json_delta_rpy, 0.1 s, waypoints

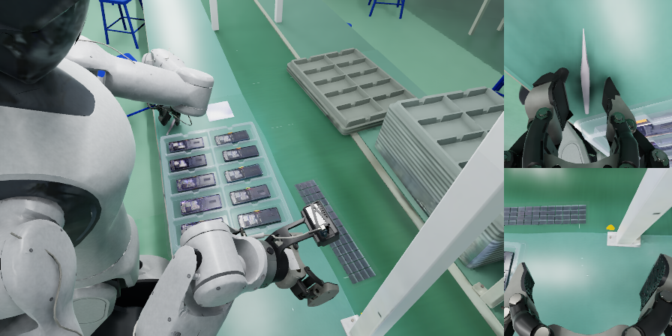R 448 -231 260, 79 15 -60, 16 -99 -3, 121. L 158 566 16, 0 0 -100, 93 -38 0, 34. Camera 270 -493 845, 13 67 -73, 98 -19 0

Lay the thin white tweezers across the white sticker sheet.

{"left": {"rotation": {"roll": -0.3, "pitch": 0.1, "yaw": 0.4}, "grip": 0.00}}
